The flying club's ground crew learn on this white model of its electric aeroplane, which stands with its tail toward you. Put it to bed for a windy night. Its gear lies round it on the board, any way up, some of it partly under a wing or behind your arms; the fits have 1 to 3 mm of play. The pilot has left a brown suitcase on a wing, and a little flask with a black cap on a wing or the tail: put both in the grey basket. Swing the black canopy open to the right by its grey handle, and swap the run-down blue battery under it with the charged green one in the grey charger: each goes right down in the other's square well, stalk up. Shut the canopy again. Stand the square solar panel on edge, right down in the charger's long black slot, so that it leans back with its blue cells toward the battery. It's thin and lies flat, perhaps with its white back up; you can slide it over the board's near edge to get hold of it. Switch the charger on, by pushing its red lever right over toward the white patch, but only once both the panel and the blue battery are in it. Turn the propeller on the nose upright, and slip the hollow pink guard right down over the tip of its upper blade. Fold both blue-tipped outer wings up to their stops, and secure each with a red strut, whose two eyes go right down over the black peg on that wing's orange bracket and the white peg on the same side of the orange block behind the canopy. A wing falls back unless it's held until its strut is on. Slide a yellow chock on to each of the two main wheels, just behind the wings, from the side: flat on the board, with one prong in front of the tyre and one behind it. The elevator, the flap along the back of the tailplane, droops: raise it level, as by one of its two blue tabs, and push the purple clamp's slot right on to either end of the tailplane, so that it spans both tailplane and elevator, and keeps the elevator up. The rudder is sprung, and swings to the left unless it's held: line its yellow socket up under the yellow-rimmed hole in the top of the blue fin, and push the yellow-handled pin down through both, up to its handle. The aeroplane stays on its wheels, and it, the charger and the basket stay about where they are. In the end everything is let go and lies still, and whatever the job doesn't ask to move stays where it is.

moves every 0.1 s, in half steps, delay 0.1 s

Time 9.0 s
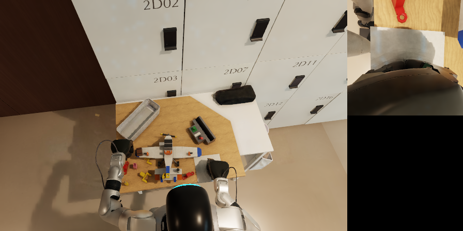C562 R538772321462591516488478597000e568735257 L444764339517599499511499599000e438724273

R505506477
R506506476
R506506476
R505506477
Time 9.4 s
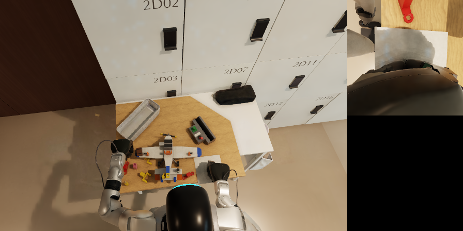C562 R539772318462591516488478597000e569735255 L444764339517599499511499599000e438724273

R505506482
R503506488
R502506489
R501506491
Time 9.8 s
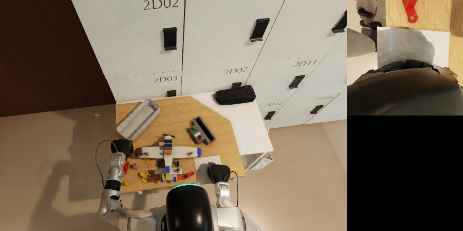C562 R539772316462591516488478597000e569734253 L444764339517599499511499599000e438724273

R501506491
R501506491
R503506492
R502506494
R502506494
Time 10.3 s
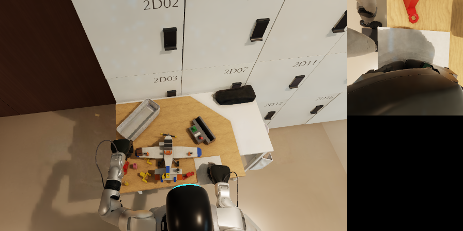C562 R539772316462591516487478597000e569734253 L444764339517599499511499599000e438724273

R501504496
R501504496
R501504498
hold
R502502489
R504504479
R502502482
R501502484
R504502483
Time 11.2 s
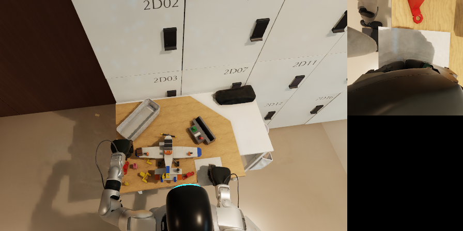C562 R539772314462591516487478597000e570733251 L444764339517599499511499599000e438724273

R503502481
R503502481
R503502481
R503502481
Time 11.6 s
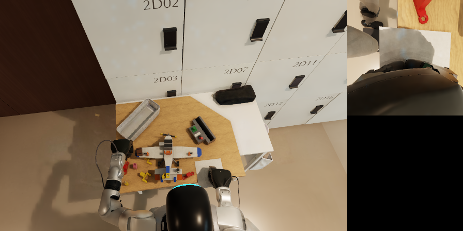C562 R540772311462591516487477597000e570732249 L444764339517599499511499599000e438724273

R502502487
R503502492
R501502496
R501502496
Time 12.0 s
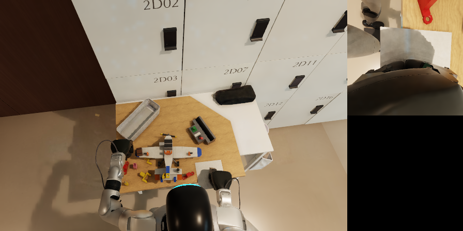C562 R540772310462591516487478597000e570731247 L444764339517599499511499599000e438724273

R501502496
R499502497
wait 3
R500488500 L503476499501498498540
R501472503 L506454499501496498540
R501466506 L510430499502494497540
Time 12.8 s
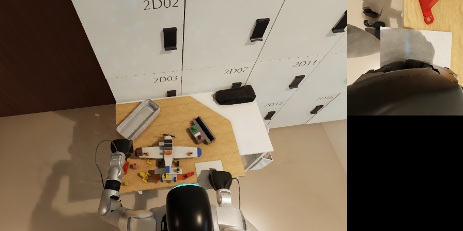C562 R540772309462592514487480597000e571731247 L443762339517599499511499599010e437724272

R500460514507500500500 L513422499502492494540
R498464518510500499500 L511426498500492493537
R501472517510500499500 L513424499501490491528
R501478517510500499500 L513422499501488491519
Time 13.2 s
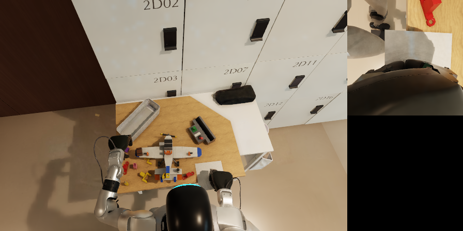C562 R540769307462592510488484598000e572730247 L445750338519598499506499600046e435721272

R499482516510500499500 L513432499502488494513
R499484516510500499500 L519460496502480489509
R499484516512500500500 L528482494501472484507
R498484518512500500500 L527506496503470485506
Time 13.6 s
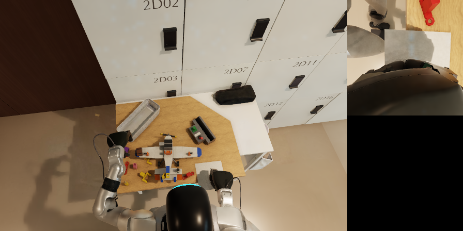C562 R541768308463592511488484598000e572730247 L448740338525597502498499600057e434719273

R498488513509500501500 L519522496500476488505
R499492509 L514528497500482493500
R499496504 L509526497501486496500
L508522498502490497500
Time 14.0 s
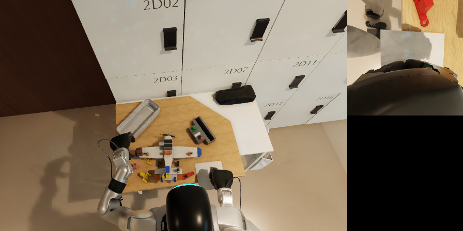C562 R540766309462592514488480597000e572730247 L452743338532595506484500599058e437723274

L506520499501494498500
L506518499501494498500
L504520498
L504522498500494500500
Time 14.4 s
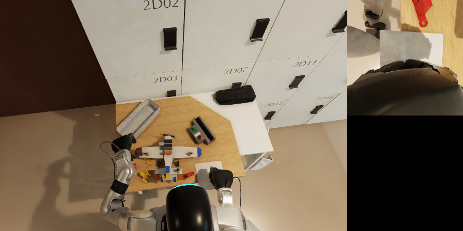C562 R540766309462591515488479597000e572730247 L453746338534594508480499598058e439725274

L503516499
L501510498
L498506499
L499504497
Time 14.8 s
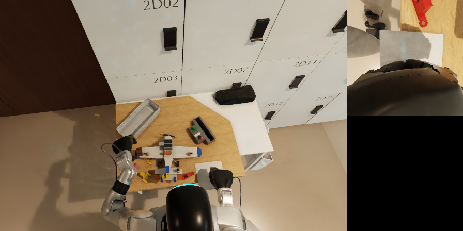C562 R540766309462591515488479597000e572730247 L453748337534594508478499598058e439726273

L501504498
L501504498
hold
hold
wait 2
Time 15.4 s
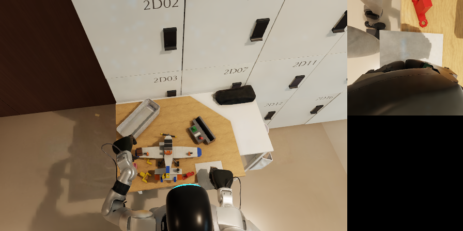C562 R540766309462591515488479597000e572730247 L453748337533594508478499597058e440726273

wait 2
L502512501
L503522502
L503528502
L502522501
L502518501
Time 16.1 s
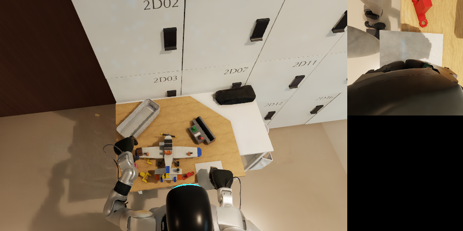C562 R540766309462591515488479597000e572730247 L454751337534594509478499597058e441728273

L502518501
L502518501
L502518501
L502518501
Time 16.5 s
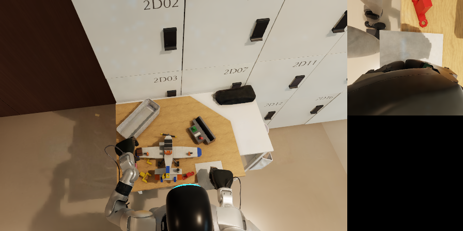C562 R540766309462591515488479597000e572730247 L455754338534594509478499597058e442729272

L500512500
L500506500
hold
hold
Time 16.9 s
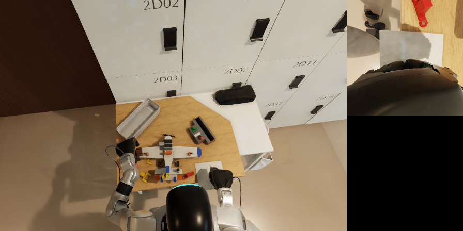C562 R540766309462591515488479597000e572730247 L455756338533594509478499597058e442730272

L500502500498500499460
L500502500498500499460
L500500500498500499460
L502500501500500500467
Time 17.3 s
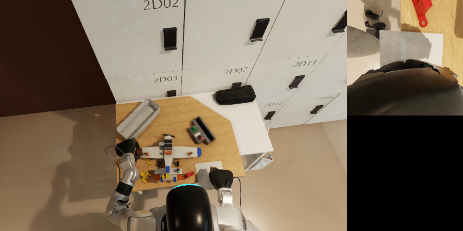C562 R540766309462591515488479597000e572730247 L454756338533594508477499597037e442730272

L502500501500500500467
L500500500500500500468
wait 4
L497480501
L494460498
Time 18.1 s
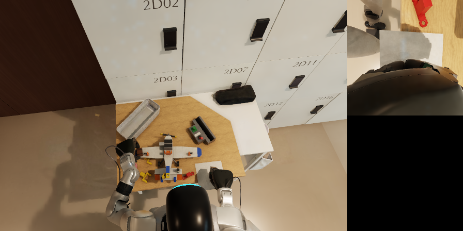C562 R540766309462591515488479597000e572730247 L455756338533594508477500597037e442729272

L489452510502508511490
L487456520503514521490
L486472529503520533490
L485486531502520537490
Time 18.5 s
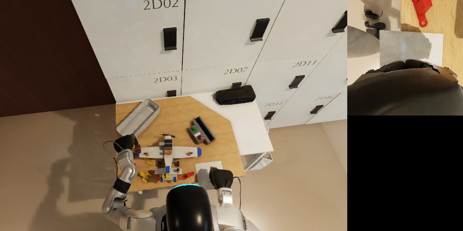C562 R540766309462591515488479597000e572730247 L453748340527596508483497598037e440725275

L485494531503522540490
L484496532504522541490
L483498534504524541490
L482498536504524541490
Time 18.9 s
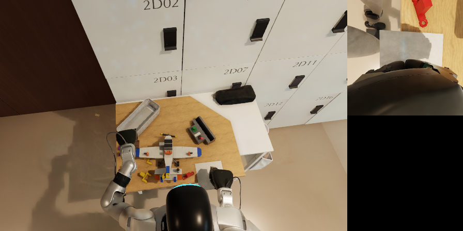C562 R540766309462591515488479597000e572730247 L452747346506600507498493600037e439721280

L482500536504522541490
L482500536504522541490
L482500536503522540490
L484500535503524540490
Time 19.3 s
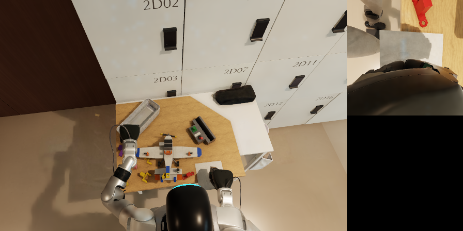C562 R540766309462591515488479597000e572730247 L449747352484598511514491599037e440719284

L484502535503522540490
L484504535504522541490
L484508535504522541490
L483510537504524541490
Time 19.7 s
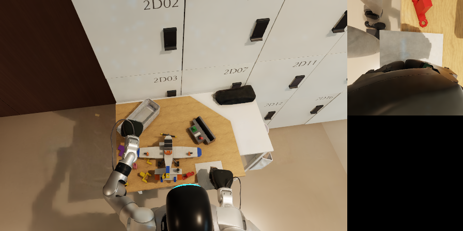C562 R540766309462591515488479597000e572730247 L447748358463592517530495595037e442716288

L483516537503524540490
L483520537503522540490
L483528530502518534490
L485528523503514528490
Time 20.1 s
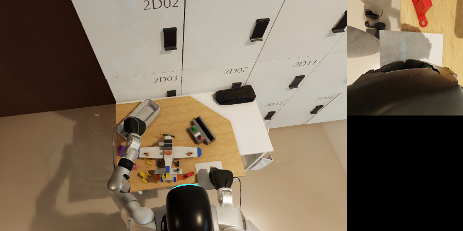C562 R540766309462591515488479597000e572730247 L445751364447581525544501590037e446716292

L485524519502512523490
L487514516504508517490
L489512510501504510490
L492510505
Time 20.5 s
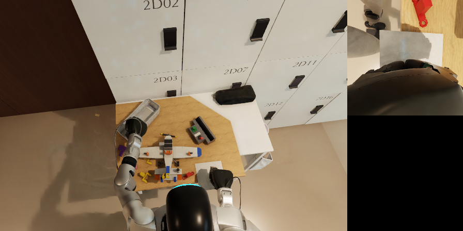C562 R540766309462591515488479597000e572730247 L444756367440574530550506586037e451717295

L496510502
L498510503
L498512503
L496508502
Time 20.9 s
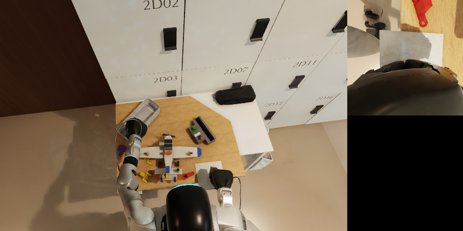C562 R540766309462591515488479597000e572730247 L444759367440574530551506586037e453718296

L493500503
L495494504
L498494503
L499494504
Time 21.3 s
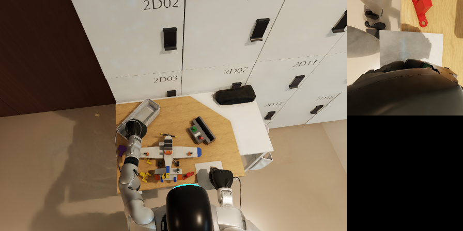C562 R540766309462591515488479597000e572730247 L443760367439573530550506586037e455718296

L499492504
L499494504
hold
hold
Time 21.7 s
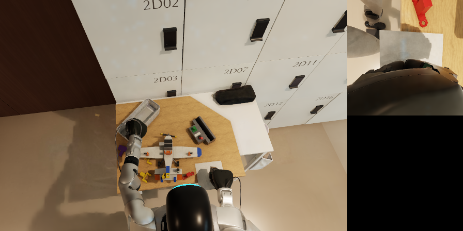C562 R540766309462591515488479597000e572730247 L443759367439573531550506586037e455718296

hold
hold
L500500500500500500514
L500500500500500500514
L500500500500500500512
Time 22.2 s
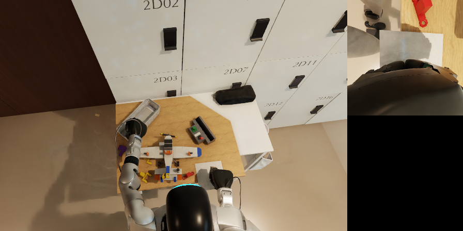C562 R540766309462591515488479597000e572730247 L443759367439573530550506586037e455718297

L500500500500500500507
L500500500500500500506
L500500500500500500505
L500500500500500500505
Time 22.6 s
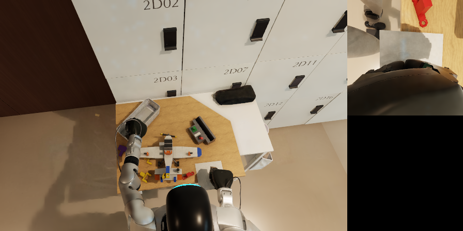C562 R540766309462591515488479597000e572730247 L443759367439573531550506586040e455717296

L503476499500502500505
L507454500500504500505
L532444502500520500494
L561454502498534499493
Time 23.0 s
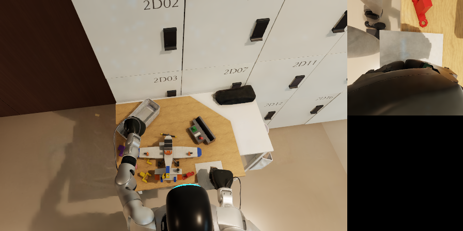C562 R540766309462591515488479597000e572730247 L443754367438572532552507585040e451716295

L576456504497542501500
L582458503496546502500
L578460501496548502500
L573462497496548502500
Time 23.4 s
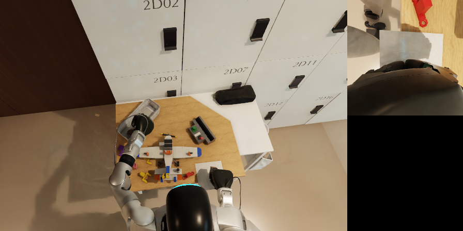C562 R540766309462591515488479597000e572730247 L455747368447572545571509570039e447711295

L569466493494548501500
L568470487493546500500
L562476478490546501500
L560480474490546501500
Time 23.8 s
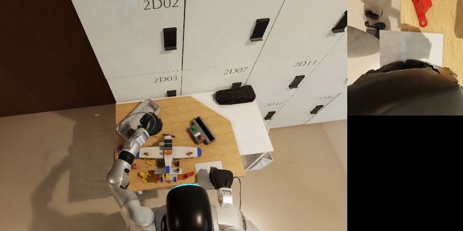C562 R540766309462591515488479597000e572730247 L467741367460573555588512547039e446707296

L555484467487546501500
L554488464486544500500
L551490459483544501500
L548494455481544500500
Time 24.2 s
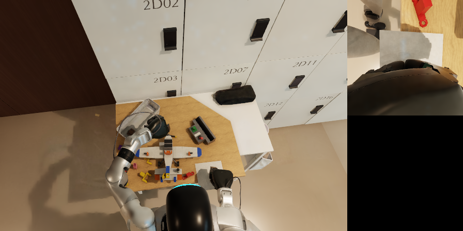C562 R540766309462591515488479597000e572730247 L476738362474577559597517520039e446703297

L544496450481544500500
L541498448479542499500
L541498448480542501500
L541498448480542501500
